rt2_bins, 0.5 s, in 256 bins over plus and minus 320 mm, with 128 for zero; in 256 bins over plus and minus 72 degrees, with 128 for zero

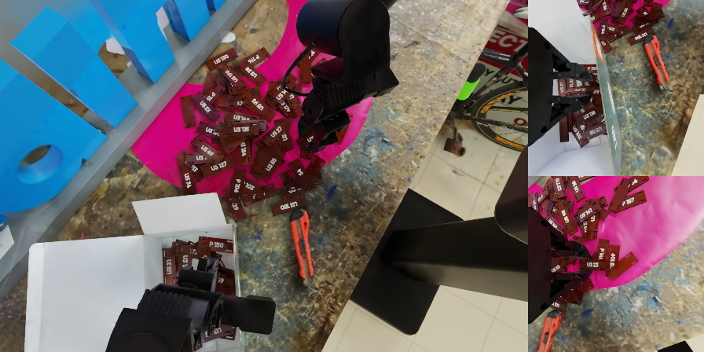R 342 50 19, 6 10 -99, -86 52 0, 27. L 362 414 43, 5 -12 -99, -39 91 -13, 32. Camera 305 315 753, 10 -18 -98, -85 -53 1

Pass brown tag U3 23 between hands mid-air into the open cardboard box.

0 127 147 163 149 161 102 255 125 120 165 118 124 126 175
